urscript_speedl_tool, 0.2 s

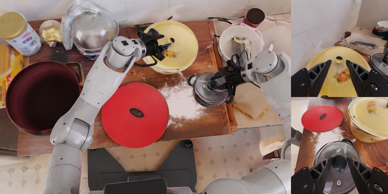R 290 919 342, -56 83 3, 6 0 100, 40. L 80 840 501, 69 52 50, 59 -1 -81, 42. Camera 1032, 0 96 30, 100 0 0

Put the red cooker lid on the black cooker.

speedl(in_tool([-0.023, -0.001, 0.030, 0.00, 0.00, 0.00]), a=5) # right
rq_move(255) # right
speedl(in_tool([0.000, 0.000, 0.000, 0.00, 0.00, 0.00]), a=5) # left
rq_move(125) # left
